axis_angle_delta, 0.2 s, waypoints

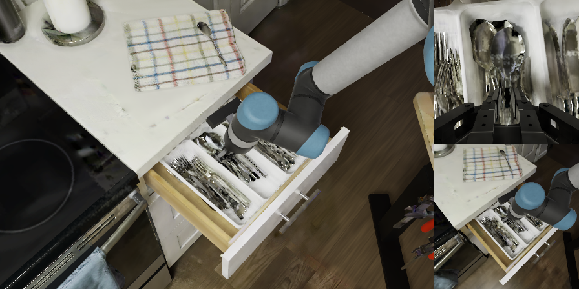R 680 -125 -125, 18 -21 -96, -77 -63 0, 16. Camera 715 465 877, 0 -52 -85, -100 1 -1

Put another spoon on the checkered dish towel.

position: 0.0 -0.1 -0.3; rotation: 0.93 0.21 -0.31 0.2
